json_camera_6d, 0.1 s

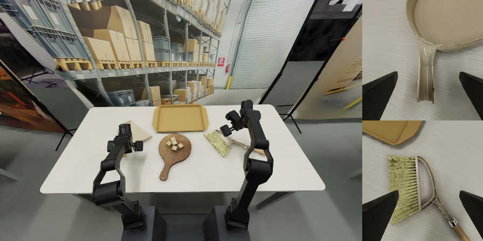R 308 52 876, -10 29 95, 90 -38 21, 86. L -340 166 864, -39 26 88, 92 6 39, 86. Camera 836, -2 -68 -74
{"right": {"position": [0.308, 0.052, 0.876], "rotation": [-0.423, -0.878, 0.222, 0.900, -0.380, 0.214], "gripper": 0.086}, "left": {"position": [-0.340, 0.166, 0.864], "rotation": [-0.052, -0.963, 0.263, 0.919, 0.057, 0.390], "gripper": 0.086}}

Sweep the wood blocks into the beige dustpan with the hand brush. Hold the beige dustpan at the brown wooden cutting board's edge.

{"right": {"position": [0.333, 0.071, 0.924], "rotation": [-0.514, -0.820, 0.251, 0.843, -0.429, 0.324], "gripper": 0.086}, "left": {"position": [-0.340, 0.166, 0.864], "rotation": [-0.052, -0.963, 0.264, 0.919, 0.057, 0.390], "gripper": 0.086}}
